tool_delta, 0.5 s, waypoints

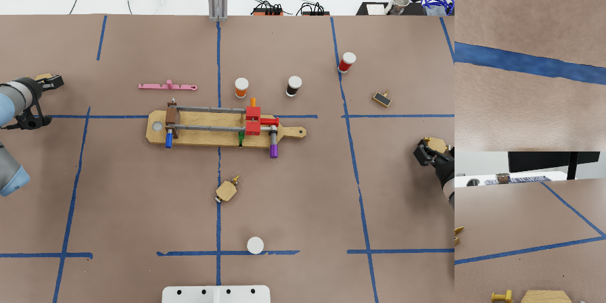R 633 802 324, 22 51 83, 97 0 -25, 87. L -567 803 536, -16 68 72, -98 0 -22, 88. Camera 813, 1 94 35, 100 -2 0

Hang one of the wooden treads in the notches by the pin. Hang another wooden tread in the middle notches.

R500499499500500500448 L500499500500500499447
